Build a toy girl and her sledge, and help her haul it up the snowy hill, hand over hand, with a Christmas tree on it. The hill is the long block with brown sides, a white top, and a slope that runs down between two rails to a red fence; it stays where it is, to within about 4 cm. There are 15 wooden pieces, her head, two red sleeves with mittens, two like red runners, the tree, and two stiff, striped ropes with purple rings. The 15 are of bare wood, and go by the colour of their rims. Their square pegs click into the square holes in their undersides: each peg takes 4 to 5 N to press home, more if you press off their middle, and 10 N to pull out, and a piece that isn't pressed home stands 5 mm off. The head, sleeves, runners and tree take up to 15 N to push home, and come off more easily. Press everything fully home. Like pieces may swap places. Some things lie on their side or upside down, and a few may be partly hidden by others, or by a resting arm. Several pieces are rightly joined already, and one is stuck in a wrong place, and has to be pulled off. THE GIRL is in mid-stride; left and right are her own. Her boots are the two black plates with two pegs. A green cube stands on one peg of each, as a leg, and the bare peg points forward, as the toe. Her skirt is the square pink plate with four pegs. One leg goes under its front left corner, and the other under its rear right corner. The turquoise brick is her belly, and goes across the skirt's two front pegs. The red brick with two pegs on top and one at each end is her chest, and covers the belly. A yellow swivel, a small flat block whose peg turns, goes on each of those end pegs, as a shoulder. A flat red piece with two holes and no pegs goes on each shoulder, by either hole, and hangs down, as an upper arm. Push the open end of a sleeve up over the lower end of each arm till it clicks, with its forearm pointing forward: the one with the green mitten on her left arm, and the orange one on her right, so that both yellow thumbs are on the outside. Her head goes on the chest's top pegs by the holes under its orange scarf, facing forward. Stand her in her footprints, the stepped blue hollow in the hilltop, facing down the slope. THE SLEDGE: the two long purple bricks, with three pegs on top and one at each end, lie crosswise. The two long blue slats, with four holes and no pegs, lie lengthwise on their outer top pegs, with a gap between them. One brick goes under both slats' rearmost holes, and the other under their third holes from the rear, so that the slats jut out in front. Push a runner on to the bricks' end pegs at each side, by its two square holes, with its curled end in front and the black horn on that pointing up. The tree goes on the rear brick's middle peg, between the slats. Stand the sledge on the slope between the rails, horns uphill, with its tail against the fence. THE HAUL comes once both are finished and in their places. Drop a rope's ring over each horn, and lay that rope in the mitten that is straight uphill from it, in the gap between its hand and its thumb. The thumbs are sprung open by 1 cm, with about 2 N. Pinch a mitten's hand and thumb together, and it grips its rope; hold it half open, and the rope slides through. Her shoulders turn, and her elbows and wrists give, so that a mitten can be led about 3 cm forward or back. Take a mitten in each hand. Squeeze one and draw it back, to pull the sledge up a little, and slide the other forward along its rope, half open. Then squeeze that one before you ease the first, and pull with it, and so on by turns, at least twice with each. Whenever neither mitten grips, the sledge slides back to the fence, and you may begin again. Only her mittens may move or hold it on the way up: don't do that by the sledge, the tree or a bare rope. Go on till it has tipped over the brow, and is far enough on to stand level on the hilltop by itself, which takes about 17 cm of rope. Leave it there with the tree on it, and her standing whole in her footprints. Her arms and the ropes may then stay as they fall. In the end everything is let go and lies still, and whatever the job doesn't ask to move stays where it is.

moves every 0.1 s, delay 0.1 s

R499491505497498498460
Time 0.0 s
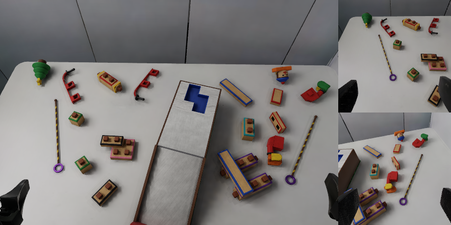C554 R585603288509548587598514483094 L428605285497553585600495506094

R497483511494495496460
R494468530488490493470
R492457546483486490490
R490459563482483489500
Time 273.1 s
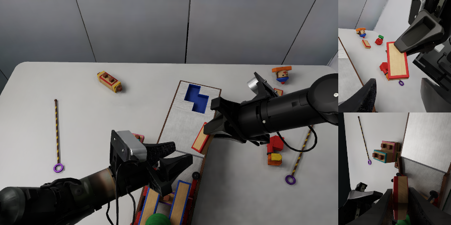C554 R523612318434572521573568494015 L509612306586516548548443433050

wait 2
L505500503
L510502506500499499500
L518503510
L524500514501499497500
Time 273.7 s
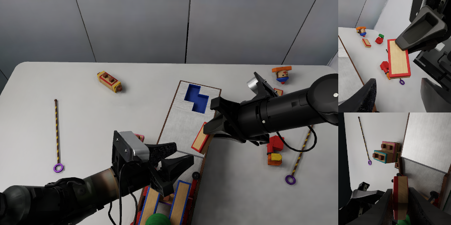C554 R523611318434572521573568494015 L511614306586517548549444433050

L525497516501499497500
L524496516501499497500
L519496512
L514496509
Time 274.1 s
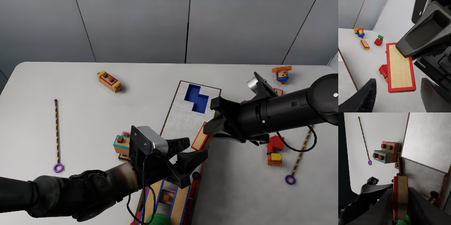C554 R523611318434572521573568494015 L518615311586516548548443433050

L508496506
L505495504
L503495502
L503495502
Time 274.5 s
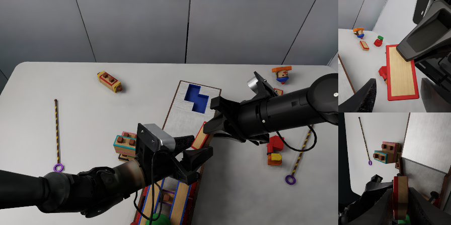C554 R523611318434572521573569494015 L520616312586516548548443433050

L503495502
L503495502
L503494502
L503494502
L502495502
L501497501
L501497501
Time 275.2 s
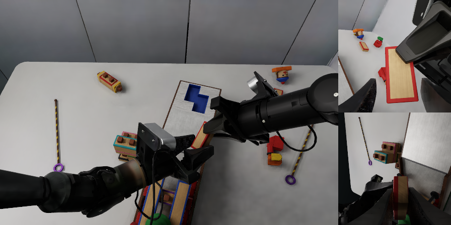C554 R523611318434572521573569494015 L521615312586515549548443433050

L501497501
L501497501
L501497501
L501497501
L501498501
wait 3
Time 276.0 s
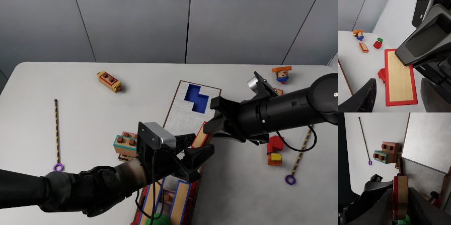C554 R523611318434572521573569494015 L521615312586515549548443433050

L500500500500500500467
L500500500500500500467
L500500500500500500481
L500500500500500500488
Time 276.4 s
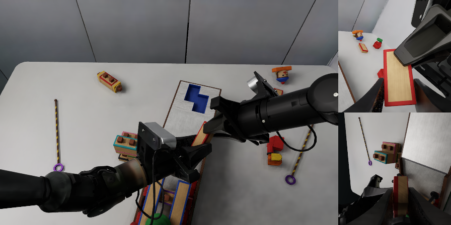C554 R523611318434572521573569494015 L521614312586514549548443433031

L500500500500500500488
L500500500500500500488
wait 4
R501500499500500500520
R501500499500500500520
R500500500500500500515
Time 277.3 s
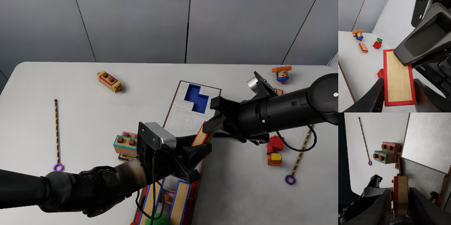C554 R523611318434572521573568494019 L521614312586514549548443433031

hold
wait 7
R504497498
R507493497
R512488496
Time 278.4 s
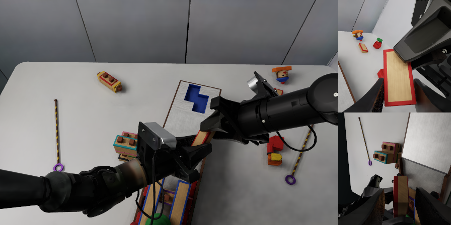C554 R523611318434572521573568494034 L521614312586514549548443433031

R515485495
R517484494
R517484493
R514487493
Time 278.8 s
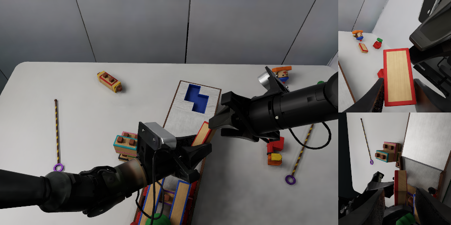C554 R527606317433572521572569494034 L521614312586514549548443433031

R510490494
R506495496
R503498497
R502499498
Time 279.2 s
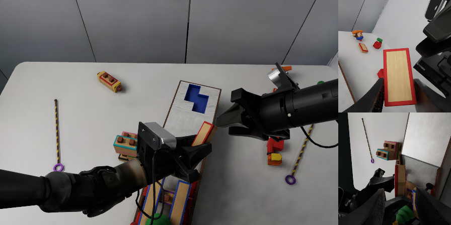C554 R530604316433572521572569494034 L521614312586514549548443433031

R502499498
R502499498
R502499498
R502499498
R502499498
hold
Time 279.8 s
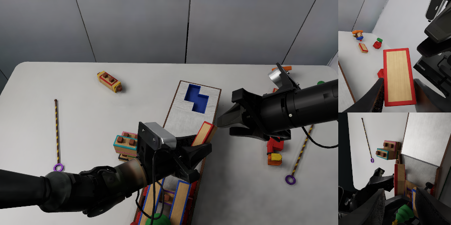C554 R530603315434572521572569494034 L521614312586514549548443433031

hold
hold
hold
R505503510502499497509
R510507519503498493509
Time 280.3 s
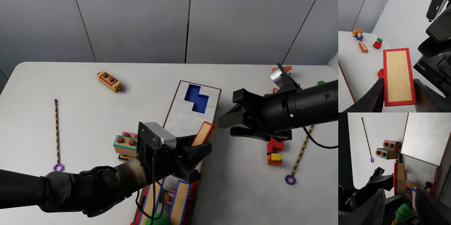C554 R531603315434572521572569494034 L521614312586514549548443433031

R523515539507497485505
R533522554509495479500
R544527564511494474500
R550530567511492472500
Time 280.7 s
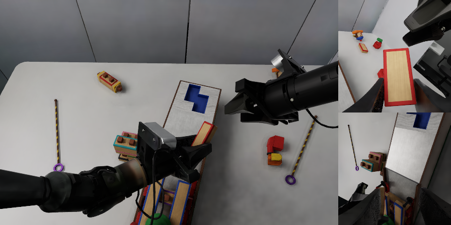C554 R539607328445580525582557501043 L521614312586514549548443433031

R556531566509492472500
R559531565508491472500
R563531561507491472500
R565531559506490472500
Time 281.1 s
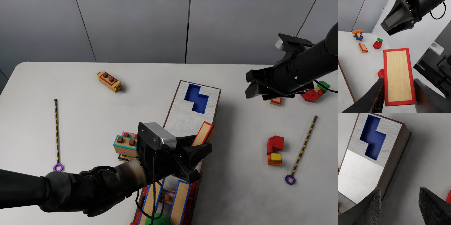C554 R555615346466590527594532511043 L521614312586514549548443433031

R568531555504490472500
R570531552503489472500
R572532548501489473500
R574533545500489473500
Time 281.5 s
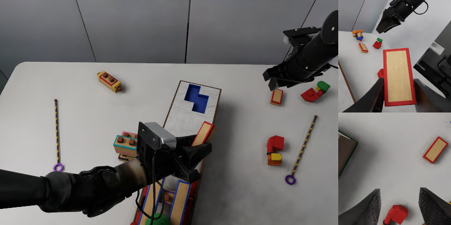C554 R580626365494596527597500524043 L521614312586514549548443433031

R576536541498488474500
R577538538496488474500
R571542533495489477500
R564545528495490480500
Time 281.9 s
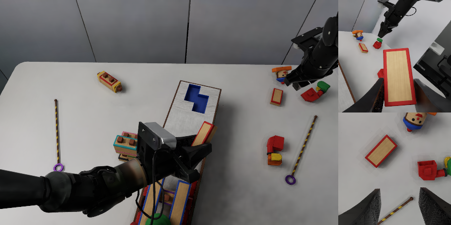C554 R605638376517596524590475536043 L521614312586514549548443433031

R542539520497493488500
R523532514499495494500
R509518509501497498500
R503508507
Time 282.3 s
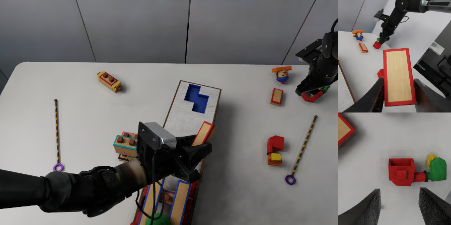C554 R619649381527594520584467543043 L521614312586514549548443433031

R499499505
R498495503
R498495503
R498497502
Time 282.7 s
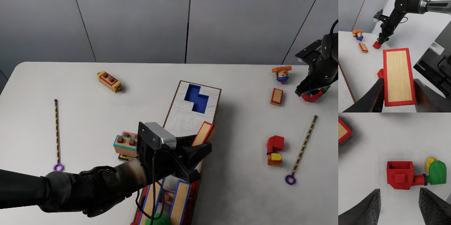C554 R619650382527594521583466543043 L521614312586514549548443433031

R498497502
R498498501
R498498501
R498498501
R498498501
R498498501
R499498501
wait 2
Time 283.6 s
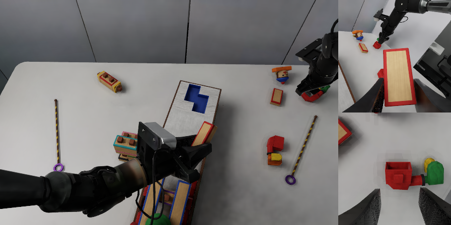C554 R619650382527594522583466544043 L521614312586514549548443433031

hold
R501507503
R503514505
R505523507
R508531509
R507528508
R507522506
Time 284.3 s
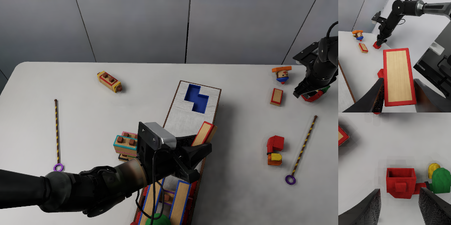C554 R620655384527594522583466544043 L521614312586514549548443433031

R505512504
R504507504
R503505503
R503505502
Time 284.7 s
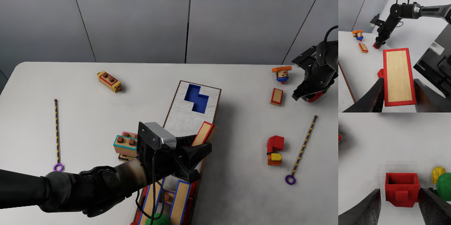C554 R620658384527594522583466545043 L521614312586514549548443433031

R503505501
R503505501
R503506501
R503506501
R502506501
R502506501
R503506501
R503506501
R502506501
R503509501
R505512502500501499500
R504511501
R504509501
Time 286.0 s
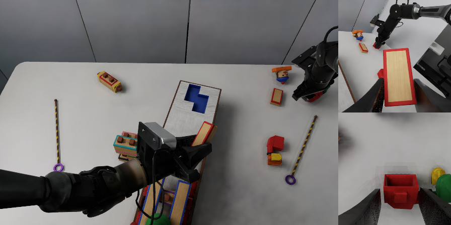C554 R621659385528594522582465545043 L521614312586514549548443433031

R502503501
R500500501
hold
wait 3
R501501500500500500480
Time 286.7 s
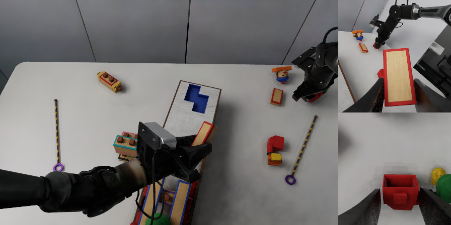C554 R621659385528593522582465545043 L521614312586514549548443433031

R500501500500500500480
R500501500500500500488
R500501500500500500488
R500501500500500500488
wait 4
R500494500 L498499500498499499490
R500487499 L497498501496498498490
R491469514508491495490 L494497501491496495490
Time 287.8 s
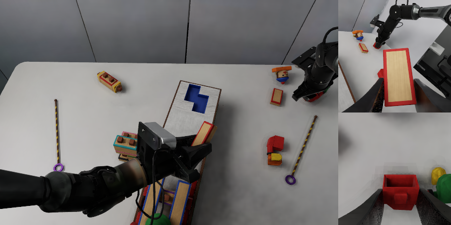C554 R621659385528593522583465544036 L521614313586514549548442434031

R481452528516482489490 L492495500487495492490
R460450542524471486490 L490494500485495491490
R441455550529463484490 L488494499484494490490
R424466543529460487490 L488496498483494491490
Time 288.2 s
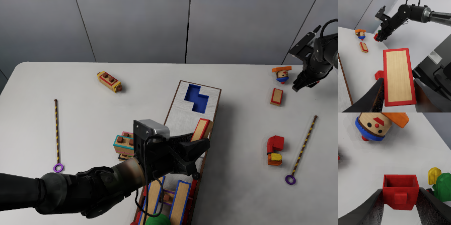C554 R615646394532585542569449551036 L519612313584513552546431444031

R416472533527459491490 L487497498483494491490
R412474518524460495490 L487498498483495490490
R410475509522462498490 L487498498483495490490
R409477496519463501490 L488498497483495490490
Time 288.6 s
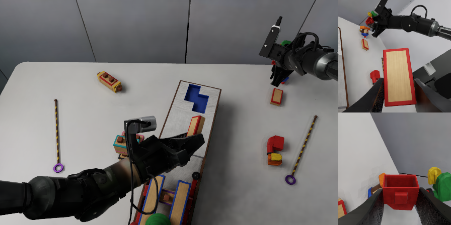C554 R590638405513566574538427557036 L516610314582514556541417461031

R409479487517464503490 L488498497483495490490
R411481476514465504490 L488499497483495490490
R412482469513465505490 L487499497483495490490
R416484459511466507490 L487500496483495490490
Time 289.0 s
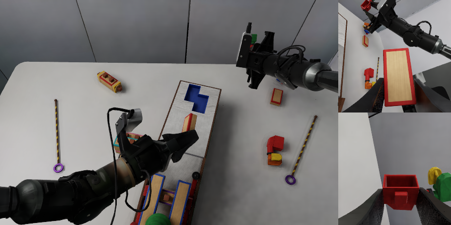C554 R561633402480552583517418555036 L513609314580515558532408479031

R419485453509466508490 L488500496484495490490
R426486446507468509490 L488500496484495490490
R431486443506469509490 L488500496484495490490
R436486436504469510490 L488501495483496489490
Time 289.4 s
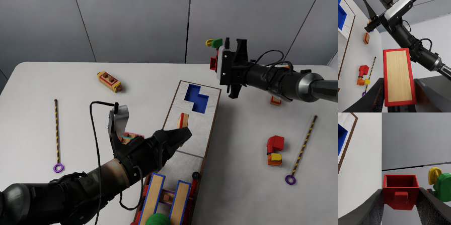C554 R536629388447541574504414551036 L510608314578515561521402497031

R440486432503469511490 L488501495483496489490
R446486425501469512490 L489502494483496489490
R450485421500470512490 L489502495484496490490
R457485416498471512490 L488503494483496490490
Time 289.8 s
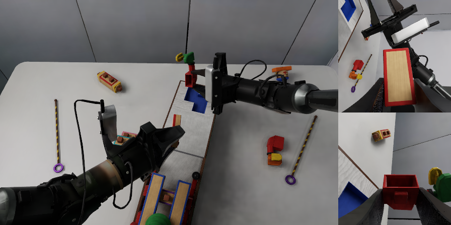C554 R516625367421532553497412548036 L507607313576517562508402516031

R462485414497471512490 L487505493483496490490
R472484417496474512490 L488506492483496490490
R479484422496477511490 L488506491483496490490
R488485441497486508490 L491505493487497493490
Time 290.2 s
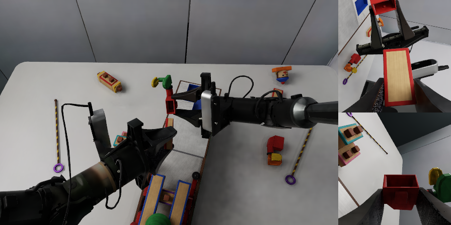C554 R504621341406523526492413549036 L503607312575519564495406533031

R494487458498493504490 L493504494491498495490
R498491478499497502490 L495504496495500498490
R499495490 L497503496
R500497497 L499501498500501501490
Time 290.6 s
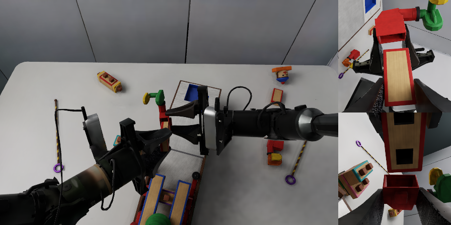C554 R501617328403519516491413549036 L502608311574520564488410542031

R500496499500500501490 L501498500502501501490
R500496499 L500498500
R500497499
R500498499
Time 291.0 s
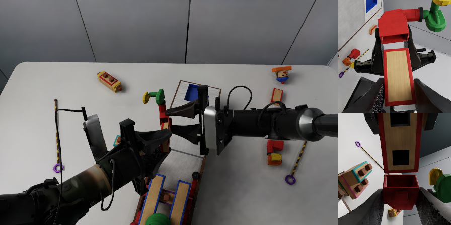C554 R501616328403519516491413549036 L502608311574520564488410543031

R500498499 L501498500
R500498499 L501498500
R500498499
R500498499
hold
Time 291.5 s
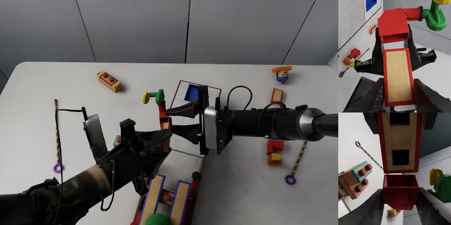C554 R501616328403519516491413549036 L502608311574520564488410542031

hold
hold
hold
R500502497498497502490
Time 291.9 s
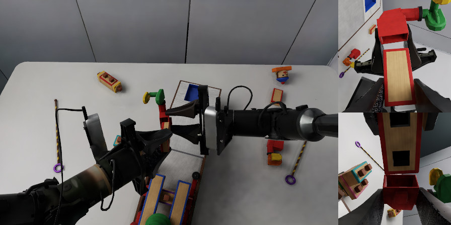C554 R501616328403519516491413549036 L502608311575520563489410541031

R500504494496495502490
R500503491496496501490
R500502489497498499490
R500501489
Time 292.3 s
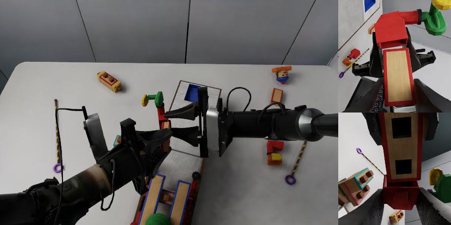C554 R501616326402517512492414551036 L502608311575520563489409541031

R501499489
R500500492
R499499493
R501495496501500499490
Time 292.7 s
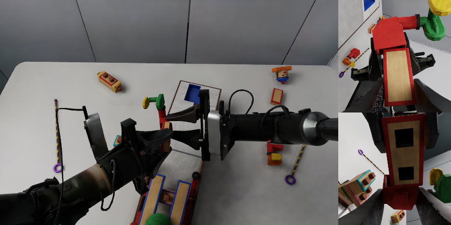C554 R501615324402518513492415551036 L502607311575520563489409541031

R503490500
R504487501501498500490
R505484501501497501490 L498503500
R504484500502497501490 L498504500
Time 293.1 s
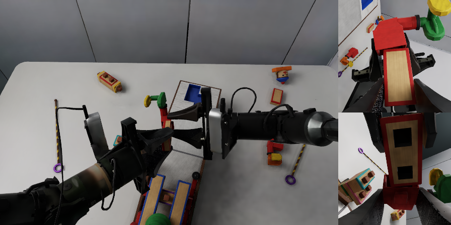C554 R502614324403519514491415552036 L503607311575519563489409540031

R503485500502498502490 L498504499
R502492499503501500490 L498504499
R501495498504503499490 L497505499
R501496497505504499490 L497507499
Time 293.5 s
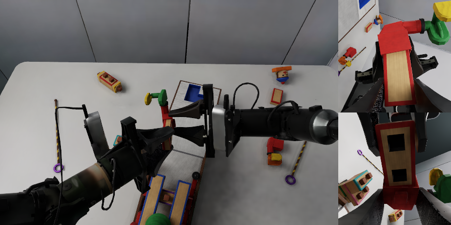C554 R503611323403519513490414551036 L503605311575517563488409539031

R501497498505505498490 L497508500
R501497498506505498490 L497508500
R500498497506505498490 L497508500498499502490
R500499497506505498490 L496508500498499502490
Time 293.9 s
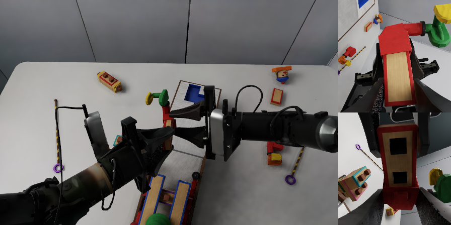C554 R503611323404521519491413548036 L503605311576517563488409539031

R499501496506505498490 L497508500
R498507496503503498490 L497508500
R496513495 L497508500
R496510497 L497507500
